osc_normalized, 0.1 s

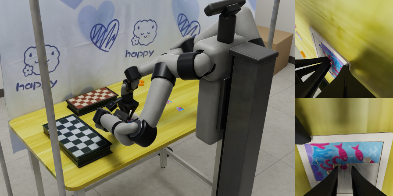R 416 129 13, -1 1 -100, 100 -5 -1, 19. L 371 183 13, 36 -67 -66, -9 67 -73, 0. Camera -818 1024 969, 67 -55 -49, -64 -77 0

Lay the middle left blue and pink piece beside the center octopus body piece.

[0.002, -0.007, 0.019, 0.000, 0.000, 0.000, 0.56, 0.000, 0.000, 0.000, 0.000, 0.000, 0.000, 1.00]
